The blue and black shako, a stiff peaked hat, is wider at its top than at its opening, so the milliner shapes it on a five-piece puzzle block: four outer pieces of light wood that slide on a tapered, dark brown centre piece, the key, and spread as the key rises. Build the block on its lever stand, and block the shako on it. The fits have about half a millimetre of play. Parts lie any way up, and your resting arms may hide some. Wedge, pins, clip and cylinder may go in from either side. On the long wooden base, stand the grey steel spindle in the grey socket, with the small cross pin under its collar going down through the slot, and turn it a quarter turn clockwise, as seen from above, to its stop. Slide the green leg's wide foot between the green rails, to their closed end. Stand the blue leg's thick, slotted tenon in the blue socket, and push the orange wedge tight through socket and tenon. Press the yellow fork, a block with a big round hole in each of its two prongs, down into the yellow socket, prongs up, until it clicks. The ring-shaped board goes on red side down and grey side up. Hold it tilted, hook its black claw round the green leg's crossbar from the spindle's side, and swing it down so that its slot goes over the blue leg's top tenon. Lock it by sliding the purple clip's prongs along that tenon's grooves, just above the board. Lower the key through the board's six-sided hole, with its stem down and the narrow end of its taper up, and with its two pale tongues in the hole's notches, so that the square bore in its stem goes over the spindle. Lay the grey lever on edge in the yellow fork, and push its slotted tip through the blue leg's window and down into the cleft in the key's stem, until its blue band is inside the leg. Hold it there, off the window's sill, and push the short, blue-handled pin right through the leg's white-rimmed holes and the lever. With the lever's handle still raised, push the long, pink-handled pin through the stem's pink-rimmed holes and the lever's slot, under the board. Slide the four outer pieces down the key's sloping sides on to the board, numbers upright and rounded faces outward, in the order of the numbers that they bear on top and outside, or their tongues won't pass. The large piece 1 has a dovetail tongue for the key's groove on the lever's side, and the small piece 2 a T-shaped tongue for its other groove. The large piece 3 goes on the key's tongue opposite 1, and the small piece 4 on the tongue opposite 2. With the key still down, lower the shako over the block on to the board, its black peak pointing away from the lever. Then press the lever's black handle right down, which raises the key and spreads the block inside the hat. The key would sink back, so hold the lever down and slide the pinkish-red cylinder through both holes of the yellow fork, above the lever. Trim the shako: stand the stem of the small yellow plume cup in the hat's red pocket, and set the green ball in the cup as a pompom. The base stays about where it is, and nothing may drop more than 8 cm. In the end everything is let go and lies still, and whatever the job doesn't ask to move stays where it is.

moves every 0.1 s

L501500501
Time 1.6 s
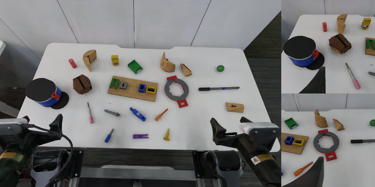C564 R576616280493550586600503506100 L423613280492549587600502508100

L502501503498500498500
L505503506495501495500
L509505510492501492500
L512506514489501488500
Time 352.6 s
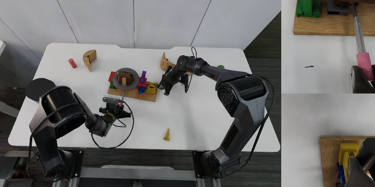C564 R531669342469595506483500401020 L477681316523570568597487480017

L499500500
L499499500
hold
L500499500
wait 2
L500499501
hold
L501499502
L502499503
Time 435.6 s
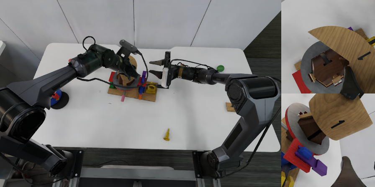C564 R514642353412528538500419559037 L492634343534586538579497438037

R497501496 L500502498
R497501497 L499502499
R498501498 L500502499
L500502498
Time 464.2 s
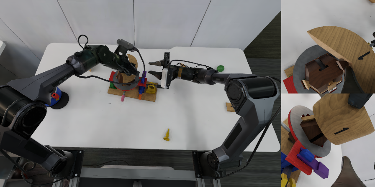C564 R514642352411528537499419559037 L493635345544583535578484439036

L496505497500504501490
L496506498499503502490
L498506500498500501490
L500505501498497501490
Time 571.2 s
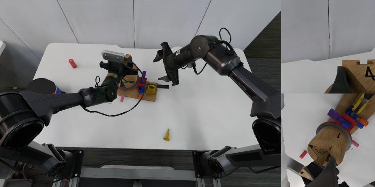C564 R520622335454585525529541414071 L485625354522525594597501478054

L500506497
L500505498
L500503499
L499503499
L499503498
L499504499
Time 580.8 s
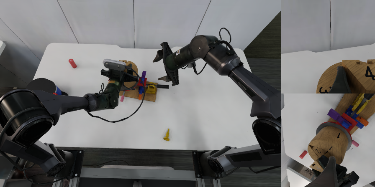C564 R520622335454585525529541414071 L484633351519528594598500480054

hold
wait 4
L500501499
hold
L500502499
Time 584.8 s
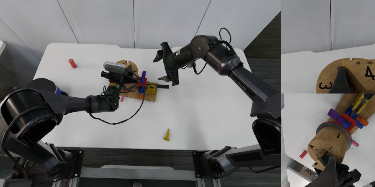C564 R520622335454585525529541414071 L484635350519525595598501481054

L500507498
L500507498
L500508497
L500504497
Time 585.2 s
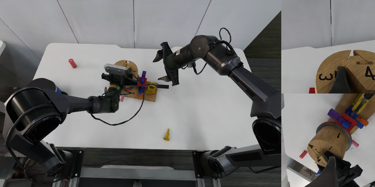C564 R520622335454585525529541414071 L484639349518528594598502481054

L501497499
L501494500
L501494500
L501494500
L501494500
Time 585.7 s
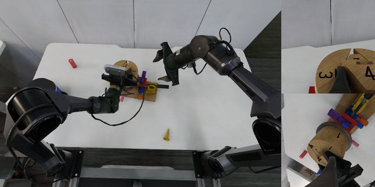C564 R520622335454585525529541414071 L484640349518528594598501481054

L501494500
L501494500
L501494500
L501495500
L501495501
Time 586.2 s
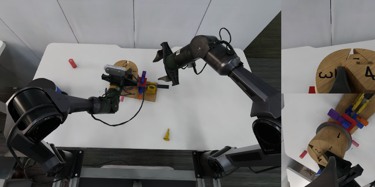C564 R520622335454585525529541414071 L484640349518528594598501481054

L501495501
L501496501
L501497500
L500497500
L501497500
L500498500
L500498500
L500498500
L500498500
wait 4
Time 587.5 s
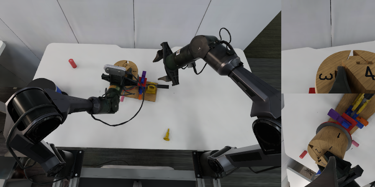C564 R520622335454585525529541414071 L484639349518527595598501481054

hold
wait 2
L500500500500499500514
L500500500500499500510
L500500500500499500508
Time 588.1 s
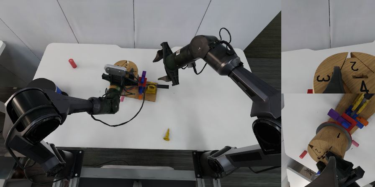C564 R520622335454585525529541414071 L485638348519525595598501480063

L497503502
L497505502
L497505501
L497505501
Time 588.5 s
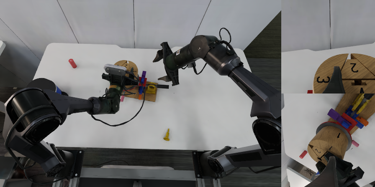C564 R520622335454585525529541414071 L484637349518525595598500481063

L498505501
L499504501
L499504500
L500504500
L500504500
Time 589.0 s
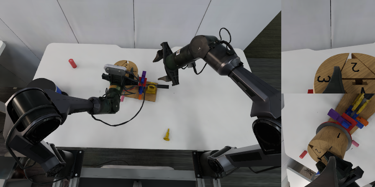C564 R520622335454585525529541414071 L484638349518526595598500481063

L500503500
hold
hold
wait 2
L498497489
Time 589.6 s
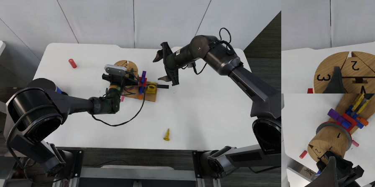C564 R520622335454585525529541414071 L484638348518526595598501481063

L496494479
L490489474498502502500
L487483473498504503500
L486483479497510507500
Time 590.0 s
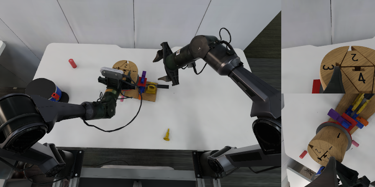C564 R520622335454585525529541414071 L481635341520529594598503479063

L488487482495514511500
L489493485495517515500
L490497486496518517500
L490501486497518519500
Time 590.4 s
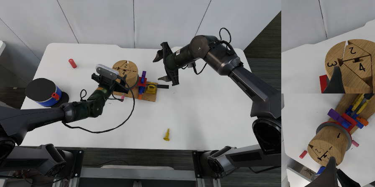C564 R520622335454585525529541414071 L477633337530538587591515462063

L490502485497517519500
L488505485497517520483
L486507485497516521483
L484510485497515521491
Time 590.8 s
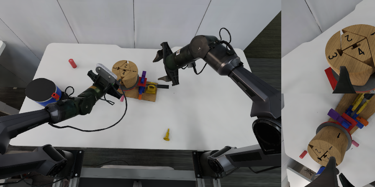C564 R520622335454585525529541414071 L473635333536549579578532445048

L482511485497515522500
L480512486497514522500
L478513486496514522500
L476514486496513522500
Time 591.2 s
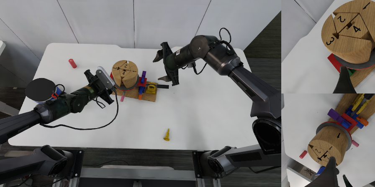C564 R520622335454585525529541414071 L467639329534561571558546433047

L474514487496512522500
L472513487496512522500
L470512488495511522500
L468512488494511522500
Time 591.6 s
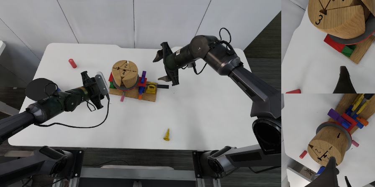C564 R520622335454585525529541414071 L457645325526573563537553423047

L466511489494510522500
L464509490494510522500
L463508490494509523500
L461507490493509523500
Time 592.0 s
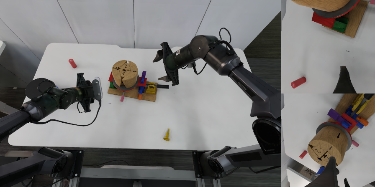C564 R520622335454585525529541414071 L446649322513583554514552416047

L459506490493508523500
L457505490492507522500
L457505490491507522500
L456504491490507522500
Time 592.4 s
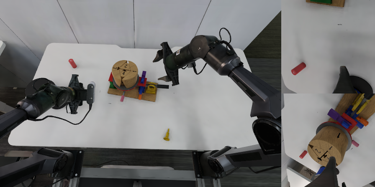C564 R520622335454585525529541414071 L432651319496589545495545411047

L455504491489507522500
L454504491488507522500
L453504490487506523500
L453502492486506522500
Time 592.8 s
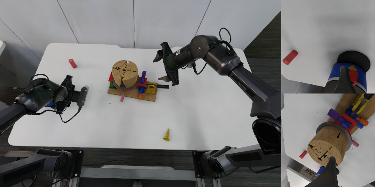C564 R520622335454585525529541414071 L418652316478591535480530407047

L454501494486506522500
L468500496490504515500
L473502498491504513500
L474503500491504512500
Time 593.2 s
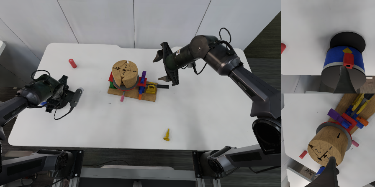C564 R520622335454585525529541414071 L408652316464589527471516406047

L476503500491504511500
L480504502492504510500
L485506503493503508500
L488507504494503507500
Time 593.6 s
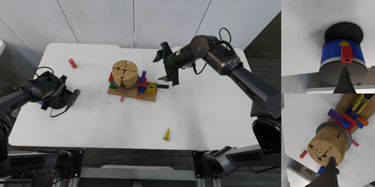C564 R520622335454585525529541414071 L402654318457588521466506406047

L489506504495503505500
L492503502497501504500
L494503502498501503500
L496505502
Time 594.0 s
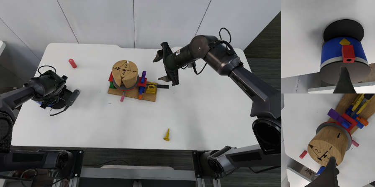C564 R520622335454585525529541413071 L400655319454587520463502407047

L497506503498501501500
L498507504
L499504504
L499502503
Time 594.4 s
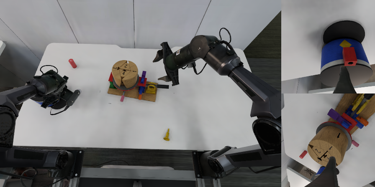C564 R520622335454585525529541413071 L400657320454587518463500407047

L499501502
hold
hold
hold
hold
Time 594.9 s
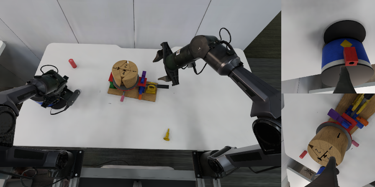C564 R520622335454585525529541413071 L400657320454587519462500407047

hold
hold
hold
L495508502500500501500
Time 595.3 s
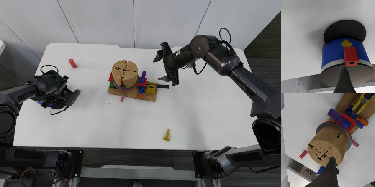C564 R520622335454585525529541413071 L399658320454587519463500407047

L491516504
L488522506
L488523505500501501500
L492517502
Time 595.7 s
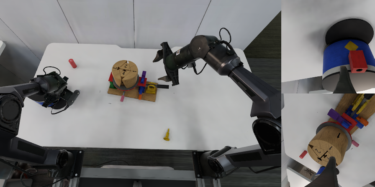C564 R520622335454585525529541413071 L396664323453586520462501407047

L493515500
L494514499
L494515499
L496511498
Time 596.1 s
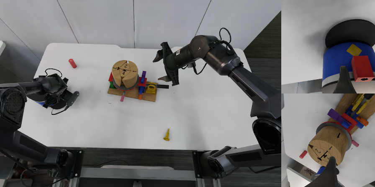C564 R520622335454585525529541413071 L394668324453586520462500407047

L496509498
L496509498
L496509498
L496509498
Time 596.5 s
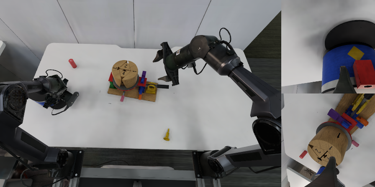C564 R520622335454585525529541413071 L392670324453586520462500408047

L496509498
L497507498
L499504498
L500502498
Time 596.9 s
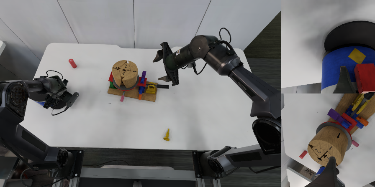C564 R520622335454585525529541413071 L391672325453586520462500408047

L500501497499499500460
L500501497499499500460
L500501498499500500468
L500501498499500500479
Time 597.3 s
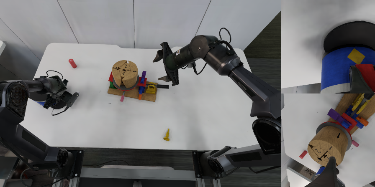C564 R520622335454585525529541413071 L391672325453586520462500408022

L500501498499500500479
L500500498499500500479
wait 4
L500494498
L500488498
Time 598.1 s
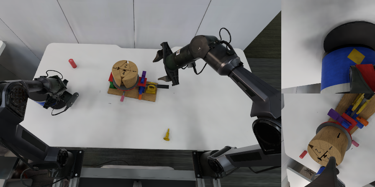C564 R520622335454585525529541413071 L392672324453586519462499408022

L501477500501498500490
L500466503502496500490
L501464508506490499490
L503467510508484497490
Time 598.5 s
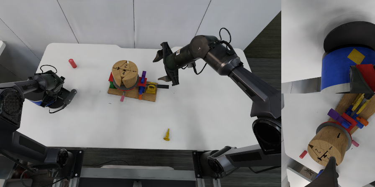C564 R520622335454585525529541413071 L392664324453587515469500405022

L505473508509480495490
L507476507509478494490
L507479506509477494490
L507480505510476494490
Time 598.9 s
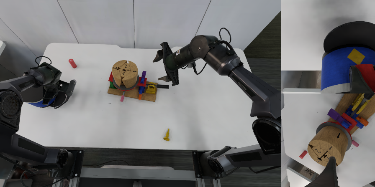C564 R520622335454585525529541413071 L393659324456589510493507401022

L507481505510476494490
L507482504510476493490
L506482503509476493490
L505483502509476493490
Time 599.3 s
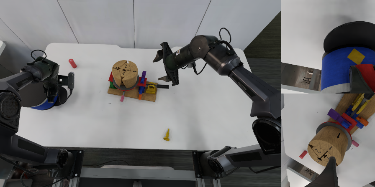C564 R520622335454585525529541413071 L396656325461592505519514403022

L505483502509476494490
L504484501509475494490
L504484501508475494490
L503485500508475494490
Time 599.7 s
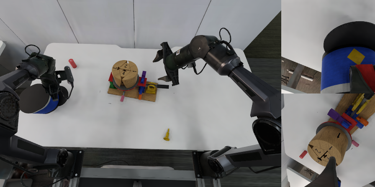C564 R520622335454585525529541413071 L398653324467594500545516412022

L503485499508475494490
L503486499508474495490
L502486499507474495490
L501487498507474495490
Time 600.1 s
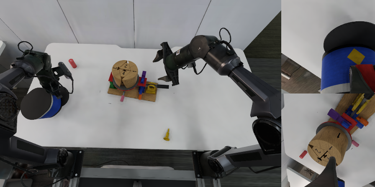C564 R520622335454585525529541413071 L399651322473596496568516428022

L501487498507474495490
L501488497507474496490
L501488497506474496490
L500489497506474496490
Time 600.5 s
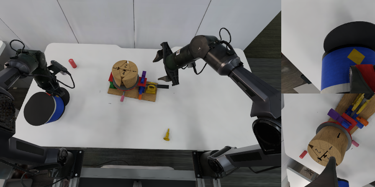C564 R520622335454585525529541413071 L400650320481598493586514450022

L500490496506474496490
L500491496505474496490
L500491495505474497490
L500492495504474497490
